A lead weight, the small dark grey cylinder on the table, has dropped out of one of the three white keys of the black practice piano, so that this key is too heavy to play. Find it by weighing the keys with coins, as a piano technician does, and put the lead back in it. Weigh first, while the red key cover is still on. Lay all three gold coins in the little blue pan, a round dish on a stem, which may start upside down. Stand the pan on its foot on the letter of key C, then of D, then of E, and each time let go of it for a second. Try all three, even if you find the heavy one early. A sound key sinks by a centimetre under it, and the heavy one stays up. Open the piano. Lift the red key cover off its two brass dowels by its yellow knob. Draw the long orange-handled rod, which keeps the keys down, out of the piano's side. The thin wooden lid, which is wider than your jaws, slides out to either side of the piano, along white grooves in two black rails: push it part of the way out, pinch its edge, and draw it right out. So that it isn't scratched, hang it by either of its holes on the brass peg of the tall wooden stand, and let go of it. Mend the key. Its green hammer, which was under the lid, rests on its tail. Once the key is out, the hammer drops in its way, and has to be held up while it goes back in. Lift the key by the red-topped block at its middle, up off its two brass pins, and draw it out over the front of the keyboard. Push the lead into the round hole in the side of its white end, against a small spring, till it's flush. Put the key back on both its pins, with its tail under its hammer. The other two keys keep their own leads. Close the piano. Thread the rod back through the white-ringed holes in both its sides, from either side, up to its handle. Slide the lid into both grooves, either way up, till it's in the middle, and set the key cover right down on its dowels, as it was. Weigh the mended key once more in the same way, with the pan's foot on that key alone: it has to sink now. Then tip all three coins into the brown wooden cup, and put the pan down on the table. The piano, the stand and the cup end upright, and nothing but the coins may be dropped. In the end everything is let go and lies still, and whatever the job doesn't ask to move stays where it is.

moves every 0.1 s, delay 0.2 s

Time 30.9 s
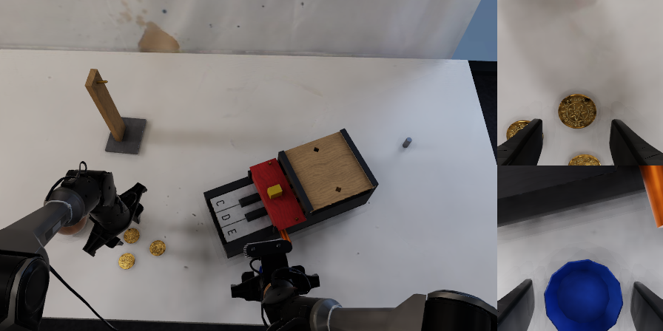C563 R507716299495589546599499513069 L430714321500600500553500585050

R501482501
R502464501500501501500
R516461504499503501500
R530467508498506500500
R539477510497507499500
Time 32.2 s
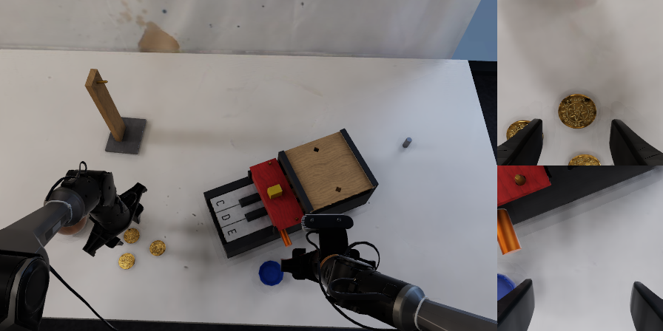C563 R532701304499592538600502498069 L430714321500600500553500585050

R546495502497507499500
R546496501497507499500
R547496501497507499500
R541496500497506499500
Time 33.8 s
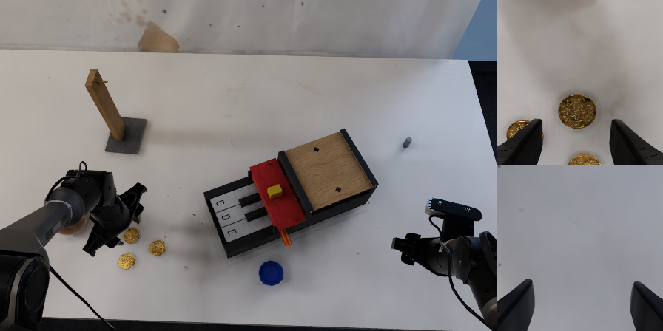C563 R582697304509596527596499470069 L430714321500600500553500585050

R513496500
R512497499500502500500
R511497499
R510497500500503500500
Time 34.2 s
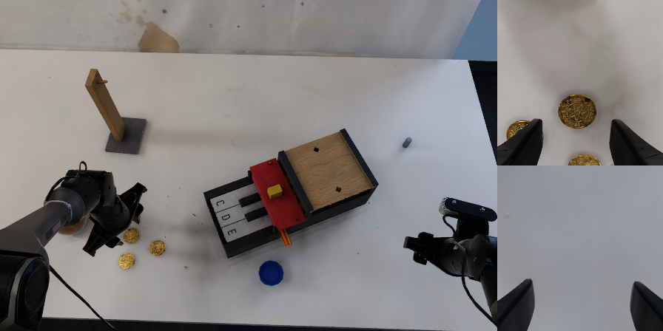C563 R587696304510596528595499469069 L430714321500600500553500585050

R510497500
R508498500
R506498500
R503499500
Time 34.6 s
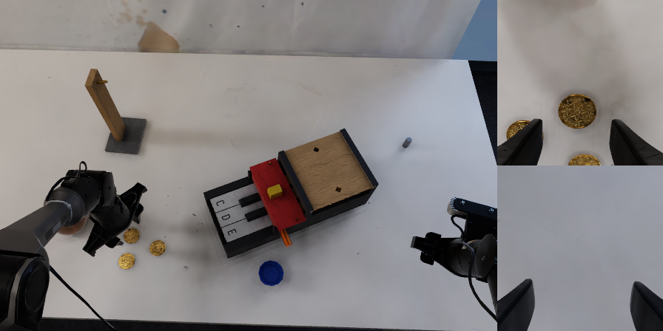C563 R590695303511595528594499467069 L430714321500600500553500585050

R502499500
hold
hold
hold
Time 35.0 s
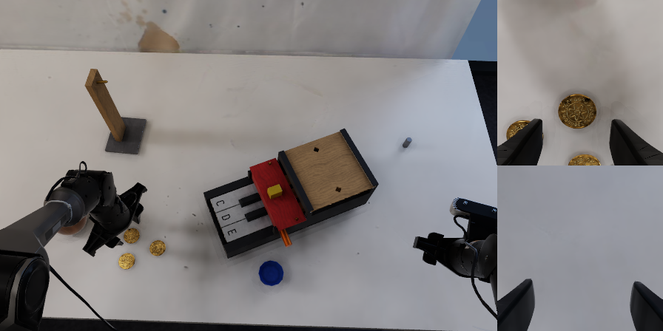C563 R590695303511595528594499467069 L430714321500600500553500585050

hold
hold
hold
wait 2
L500509500
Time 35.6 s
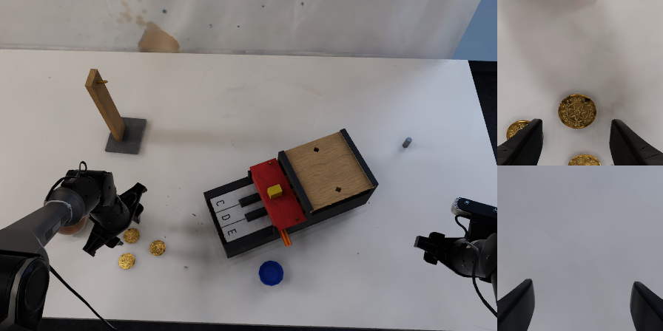C563 R591695303511596528594499466069 L430714321500600500553500585050

L500518500
L500521501
L500521499
L501517498
L501513497
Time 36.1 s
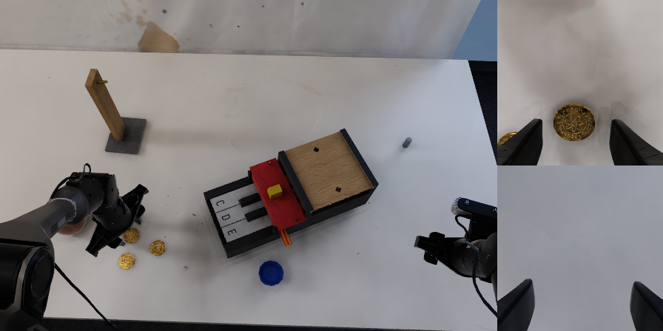C563 R591695303511596528594499466069 L430719322500600500553500585050

L501510497
L501509496
L501506496
L501505496
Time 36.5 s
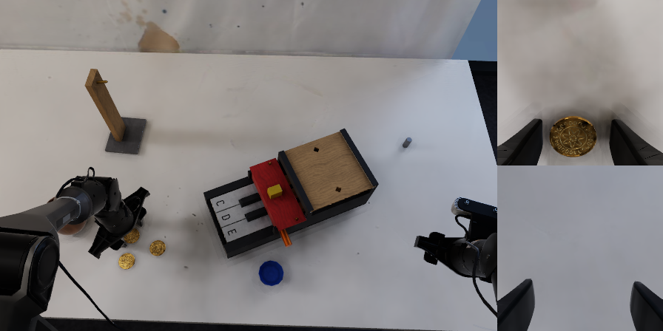C563 R591695303511596528594499466069 L430722323500600501553500585050

L501505496500500500495
L501505496500500500495
L501505496500501500490
L502504497500500499490
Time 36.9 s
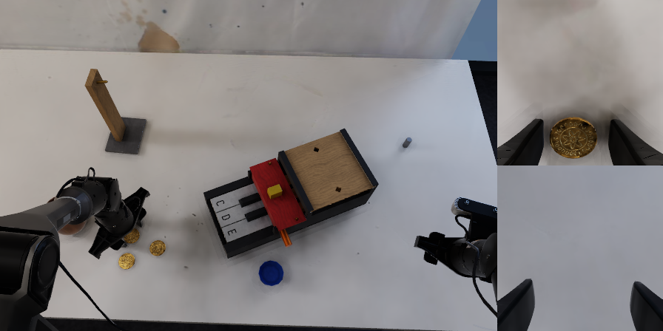C563 R591695303511596528594499466069 L430722323499600500553500585047

L502504497500500499490
L502504498500500499490
L502505497500500499490
L502505497500500500490
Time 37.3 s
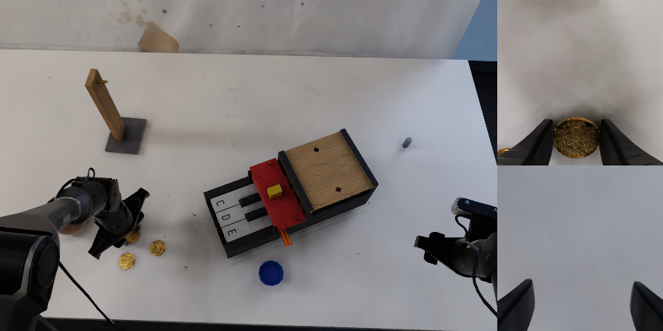C563 R591695303511596528594499466069 L430723322499600500553500585034

L502504497500500500495
L502504497500500499495
L507489496500500499495
L511472495500501499505
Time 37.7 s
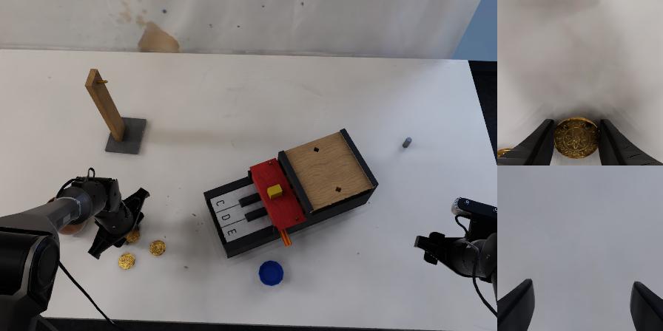C563 R591695303511596528594499466069 L430723322499600500553500585033

L524470492499502499500
L534473489499503499500
L541479488499504499500
L542481487499504499500
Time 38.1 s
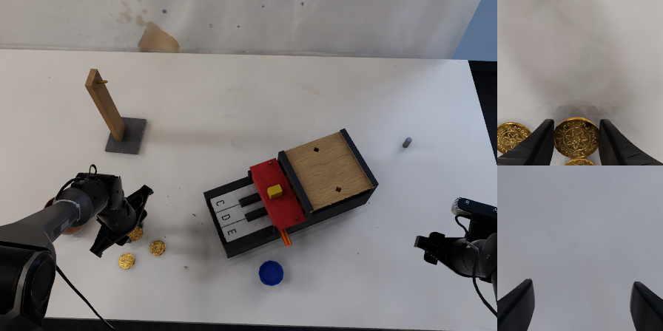C563 R591695303511596528594499466069 L434717322500600501555499584033

L541482487500504499500
L541482487500504499500
L541483487500504499500
L541482486500504500500
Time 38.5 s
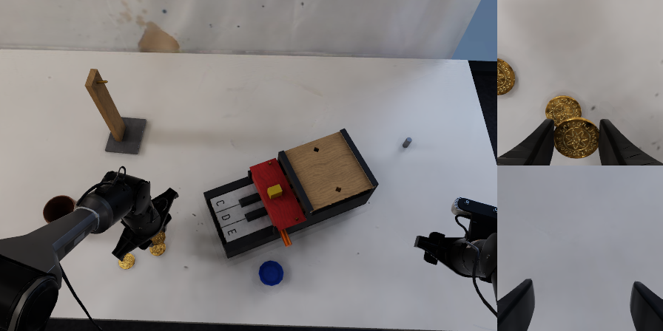C563 R591695303511596528594499466069 L448712318501600500559500581033

L540482486500504500500
L539483485500505500500
L539484485500505499500
L539485485500505499500
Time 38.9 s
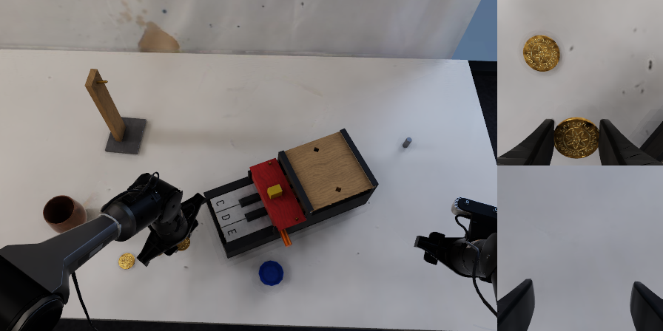C563 R591695303511596528594499466069 L462707314501600499563500577033

L540487484500504500500
L540490483499504500500
L539493483499504501500
L539499484499504501500
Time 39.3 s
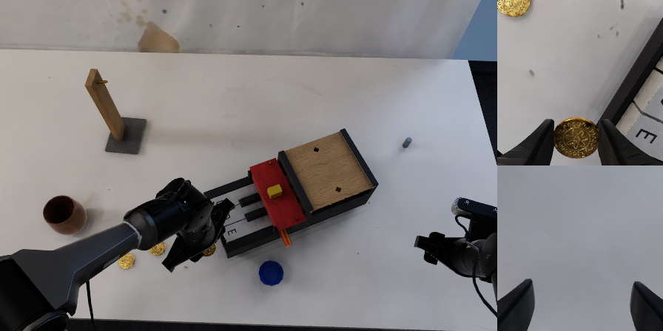C563 R591695303511596528594499466069 L476702309503600501568497573033

L539503484499505501500
L539506484499505501500
L537509486500504502500
L533511488500504502500
